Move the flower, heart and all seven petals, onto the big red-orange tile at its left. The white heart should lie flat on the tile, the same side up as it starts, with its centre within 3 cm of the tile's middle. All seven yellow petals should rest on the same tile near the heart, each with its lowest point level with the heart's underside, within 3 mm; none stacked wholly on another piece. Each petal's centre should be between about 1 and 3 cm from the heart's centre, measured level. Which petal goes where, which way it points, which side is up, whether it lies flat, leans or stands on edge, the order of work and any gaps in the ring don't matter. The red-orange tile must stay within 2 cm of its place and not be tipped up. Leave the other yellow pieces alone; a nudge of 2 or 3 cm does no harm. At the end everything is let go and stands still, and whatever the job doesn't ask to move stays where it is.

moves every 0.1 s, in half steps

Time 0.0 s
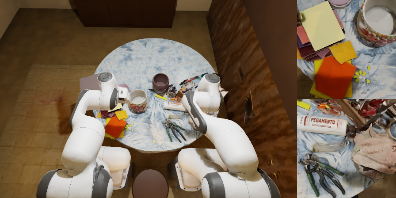C563 R577731352500600496600500497078e571643239 L451731357500600499600500495079e446643243

R481500496500500500460 L493500500
R461502492500500500460 L486500499500500497500
R420506484500500500463 L467500498500500493500
R384512476502502501484 L447500499500500490500
R360520468502502501506 L422500498501500486500
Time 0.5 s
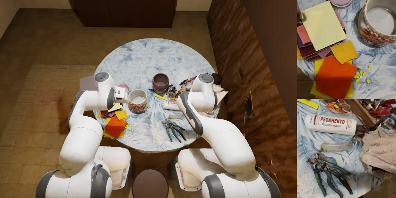C563 R566731352500600496600500498023e571643239 L448731357503600499600497495079e445643243

R355526462 L405500495500500483500
R356532460 L387500495501502478500
R362538462 L376500494499502477500
R364542463 L366500495499502474500
R364548466 L359502494497502473500
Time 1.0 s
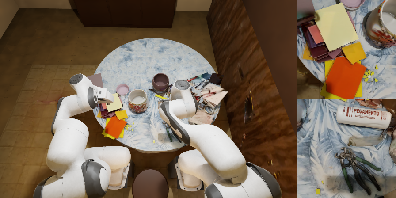C563 R539735346500600498600500499024e572643239 L426730356518598501598482496079e442642244

R362554469500504500500 L355502496495502472500
R361558471 L355502499494502471500
R358560474 L360504503494502471500
R354560476499504502500 L363504505494504471500
R350560478 L375506506493504473500
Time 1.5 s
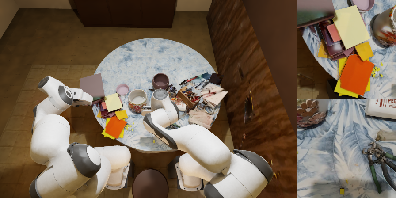C563 R514743340501600501600499499024e569640247 L400730354535594502594465496079e437639254

R348562479496504502500 L384506507493504475500
R346566478493504503500 L403506509492504480500
R346570478493504503500 L416504511493504483500
R345574479494504501500 L440504511495504486500
R346576481494504501500 L457504511495504489500
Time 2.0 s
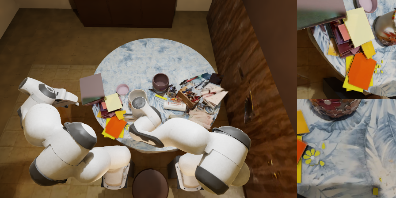C563 R488753334501600502600499499024e560638266 L384730354544590501590456496079e434637269

R345580482494504501500 L477504508496504492500
R344582484493504503500 L488502506497502493500
R359578487492506504500 L496502505497502493500
R375572489489506505500
R405558491490506503500
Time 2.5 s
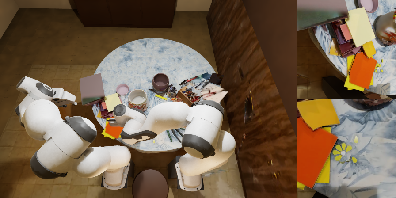C563 R465764330501600503600499499024e551641291 L381731355546589499589454496079e433637274

R430546494493504503500
R457532498494504501500
R474520501
R486514502
R492510501
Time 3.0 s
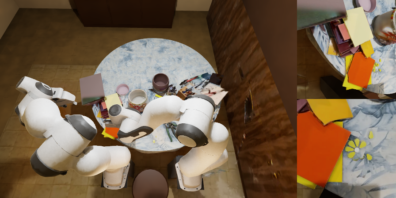C563 R458767330500600500600500498024e547645299 L381731355547588498588453495079e433637276

R494510501
R496510499
R496508499
R496506499
R497504500
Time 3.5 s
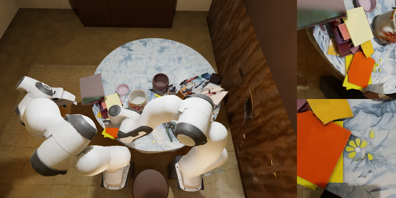C563 R458769330500600500600500497024e546646300 L381731355547588498588453496079e433637276

hold
hold
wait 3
R504498501500490500500
R504500501500482500500
R508502503500464500500
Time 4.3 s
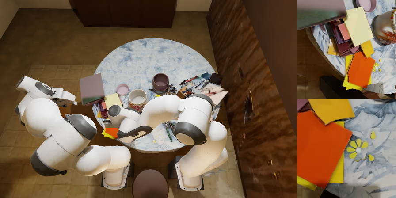C563 R457769330500600500600500501024e546646301 L381731355547588498588453496079e433637276

R509506504500452500500
R513510507500438500500
R515514506497426500500
R519518508497414500500
R520522507497406500500
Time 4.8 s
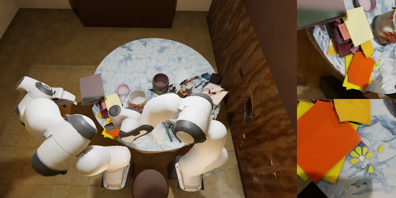C563 R459770332501600501592498540024e546647303 L381731355547588498588453495079e433637276

R521526508497394500500
R523528506496388502500
R524532505496380502500
R524532505495374504500
R522534504495368504500
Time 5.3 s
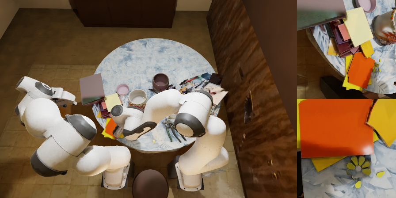C563 R462775334503600502543497590024e548650309 L381731355547588499588453495079e433637276

R522536504494366505500
R522536504494364505500
R522536504492362504500
R520536502492364504500
R519536501492366504500
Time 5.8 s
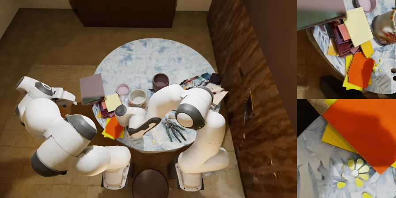C563 R466782337503600502461499592024e551654318 L381731355547588499588453495079e433637276

R517534500492370504500
R516532499492374504500
R514530501492382504500
R512528501492388504500
R512524501492398504500
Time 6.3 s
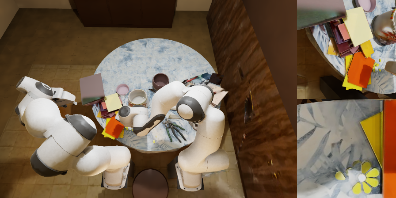C563 R470788338502600502409501541024e554659325 L381731355548588498588452495079e433637276

R509522501495406504500
R506518502495418504500
R503516502495426504500
R502512501495440504500
R502510501495450504500
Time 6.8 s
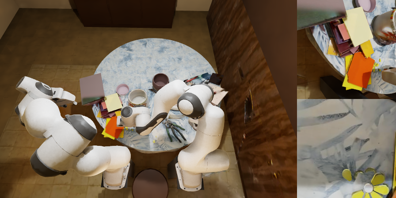C563 R472792339501600502400501496024e556663330 L381731355548588498588452495079e433637276

R500504500496466502500
R498500499496480502500
R498498499496488502500
R498496499496490502500
R498496499496492502500
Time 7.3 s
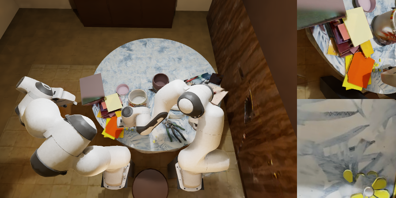C563 R472793339500600501401501487024e557664331 L382731355548588498588452495079e433637276

R500496497496492502500
R500496497497494500500
hold
hold
hold
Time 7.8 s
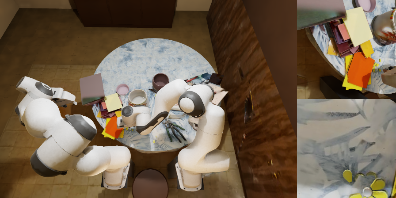C563 R471793339500600500401500484024e558665332 L382731355548588498588452495079e433637276

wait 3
R502510494500498500500
R501522488500494500500
R502536484500492500500
R501548481500490500500
R501552486500492500500
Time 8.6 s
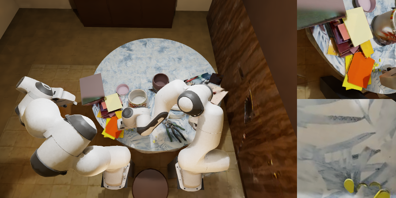C563 R472797337501600499402501480024e557667334 L382731355548588498588452495079e433637276

R496550492
R493536500
R490522503504502505500
R489512505504502505500
R489506505504502505500
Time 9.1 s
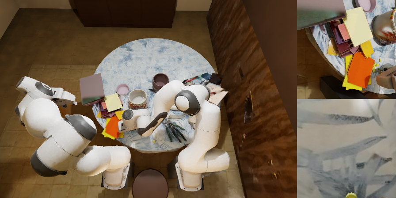C563 R473802336502600498403502477024e555670336 L382731355548588498588452495079e433637276

R490504503504504505500
R490504503504504505500
R493506503502504504500
R497508500
R499508502
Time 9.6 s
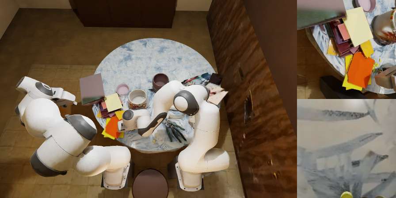C563 R472803336500600499402500479024e554671336 L382731355548588498588452495079e433637276

R500508500
R500506500
R498504499
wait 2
R499504502
R500508500
